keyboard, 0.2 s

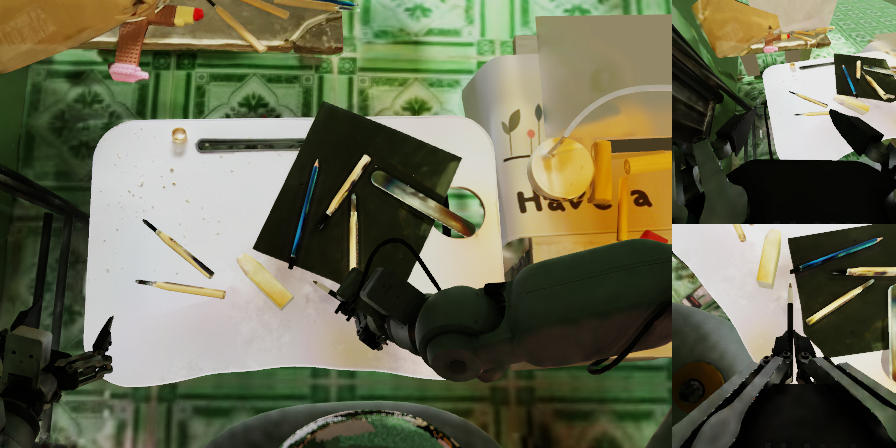R 26 1165 187, -37 90 24, 55 0 83, 7. L -332 1062 168, 18 59 79, 98 0 -22, 92. Camera 1220, 0 97 25, 100 0 0

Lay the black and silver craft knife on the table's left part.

R> a45 r2 q4 x7
